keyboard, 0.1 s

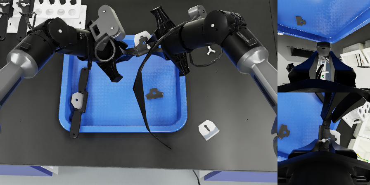R 39 702 386, -56 79 25, -42 -53 74, 23. L -33 715 377, 68 69 25, -40 7 91, 23. Camera 846, 0 94 35, 100 0 0

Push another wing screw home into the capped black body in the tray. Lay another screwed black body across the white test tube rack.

R> f1 x7 L> x23
